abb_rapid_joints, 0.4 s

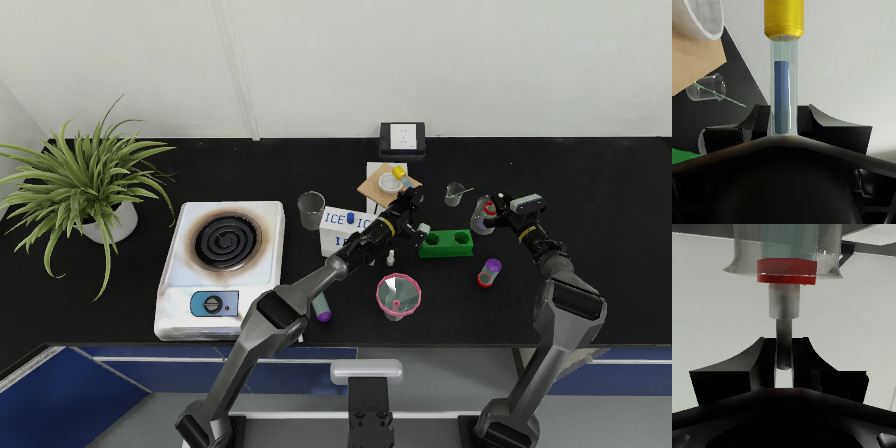R joints -26 125 -76 -59 -52 37, 556 -405 153, 95 29 -12, -29 96 -4, 11. L joints -42 139 -115 -2 -14 100, 519 -173 210, 74 -66 -7, -5 -16 99, 22. Camera -117 17 998, 57 1 -82, 0 -100 -2
T_ROB_R: MoveAbsJ [-25.8,124.8,-75.9,-58.8,-52.1,37.3], vmax, fine, tool0;
T_ROB_R: g_MoveTo 11.0;
T_ROB_L: MoveAbsJ [-42.2,138.5,-115.3,-2.3,-13.8,100.3], vmax, fine, tool0;
T_ROB_L: g_MoveTo 21.7;

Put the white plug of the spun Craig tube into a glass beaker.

T_ROB_R: MoveAbsJ [-25.4,127.7,-75.6,-57.5,-54.1,33.7], vmax, fine, tool0;
T_ROB_R: g_MoveTo 0.0;
T_ROB_L: MoveAbsJ [-42.4,136.5,-115.1,-1.7,-15.9,101.0], vmax, fine, tool0;
T_ROB_L: g_MoveTo 0.0;
